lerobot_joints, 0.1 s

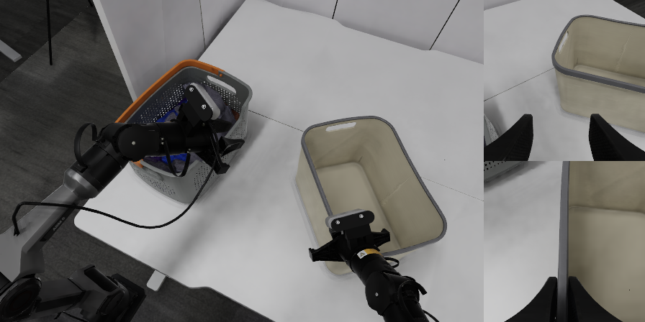R joints 29 83 -50 18 14 -28, 338 -91 205, 58 45 -68, 65 -76 4, 6. L joints -7 72 -69 -34 42 40, 358 172 370, 71 -47 -53, -56 -83 0, 41. Camera 5 -28 942, 46 23 -86, 45 -89 0
{"right_j1.pos": 29.4, "right_j2.pos": 82.9, "right_j3.pos": -49.7, "right_j4.pos": 18.3, "right_j5.pos": 14.1, "right_j6.pos": -28.1, "right_grip.pos": 6, "left_j1.pos": -6.8, "left_j2.pos": 71.8, "left_j3.pos": -68.7, "left_j4.pos": -34.4, "left_j5.pos": 41.6, "left_j6.pos": 39.9, "left_grip.pos": 41}

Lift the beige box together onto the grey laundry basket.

{"right_j1.pos": 27.7, "right_j2.pos": 79.2, "right_j3.pos": -46.3, "right_j4.pos": 35.5, "right_j5.pos": 15.0, "right_j6.pos": -47.3, "right_grip.pos": 0, "left_j1.pos": -8.4, "left_j2.pos": 80.6, "left_j3.pos": -73.9, "left_j4.pos": -38.7, "left_j5.pos": 38.4, "left_j6.pos": 44.5, "left_grip.pos": 40}
